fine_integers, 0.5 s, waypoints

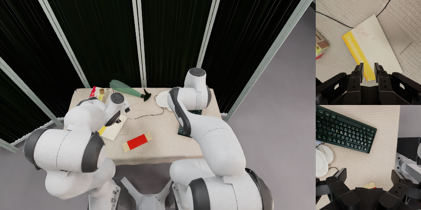R 336 -249 305, 0 0 -100, -100 3 0, 85. L 415 207 149, 21 27 -94, -78 -54 -33, 22. Camera -190 -49 1152, 57 -4 -82, -5 -100 1
33591,-24866,30510,-21813,22523,8,8495,41505,20729,14886,-24881,12762,-979,2191

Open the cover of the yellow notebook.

33590,-24866,30510,-21813,22523,8,8495,41383,18929,8395,-24736,8324,-1595,2208
